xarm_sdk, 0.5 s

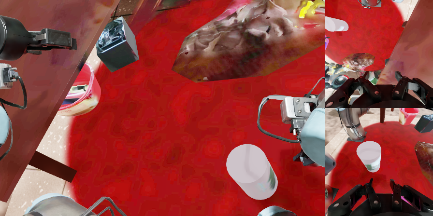R 279 -125 109, -7 46 -89, 99 16 0, 58. L 365 316 409, 47 1 -88, -3 100 0, 88. Camera 1 -203 868, 39 44 -81, 18 -90 -40
right.set_servo_cartesian([278.8, -124.7, 109.4, -180.0, -27.5, 99.0])
right.set_gripper_position(567)
left.set_servo_cartesian([365.2, 316.1, 409.3, -180.0, 27.9, -178.5])
left.set_gripper_position(850)

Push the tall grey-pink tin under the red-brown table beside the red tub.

right.set_servo_cartesian([241.1, -124.5, 104.1, -180.1, -31.1, 101.5])
right.set_gripper_position(566)
